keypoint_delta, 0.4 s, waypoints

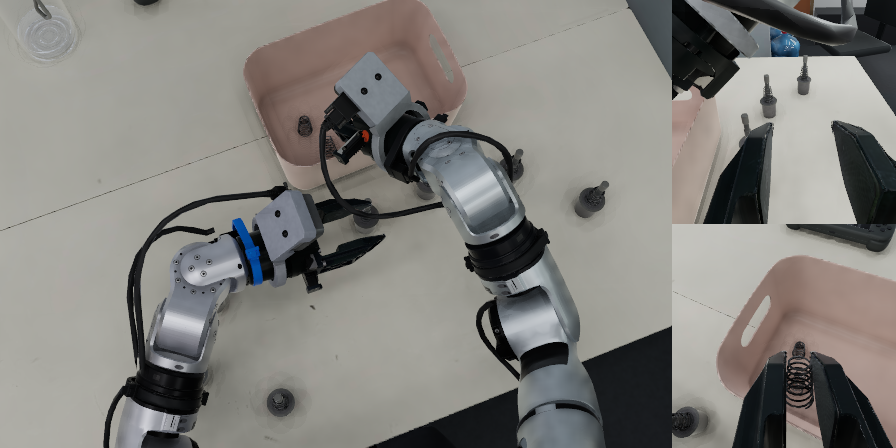R 2 804 385, -61 59 54, 67 2 74, 14. L 31 793 260, 92 17 34, 35 -2 -94, 33. Camera 954, 0 95 31, 100 0 0

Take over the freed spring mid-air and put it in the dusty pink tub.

R469529521579538530569537497 L501500500500503496497503504
